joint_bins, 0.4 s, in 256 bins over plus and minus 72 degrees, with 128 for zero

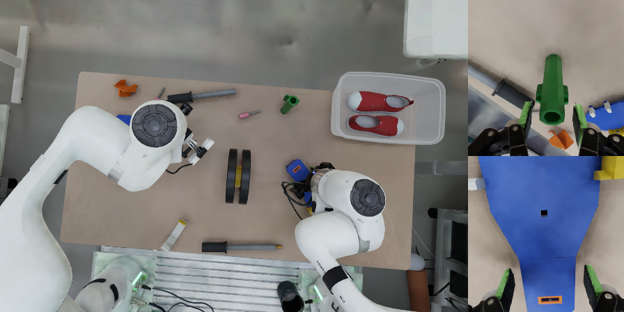R joints -5 -7 28 -146 9 145 154, 434 -224 26, 7 7 -100, -69 72 0, 77. L joints -38 6 13 -115 15 126 98, 564 201 121, 16 20 -97, -78 63 1, 47. Camera 448 11 819, 5 0 -100, 8 -100 0

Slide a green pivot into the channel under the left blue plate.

128 128 128 128 129 129 127 69 128 128 128 128 128 129 128 0
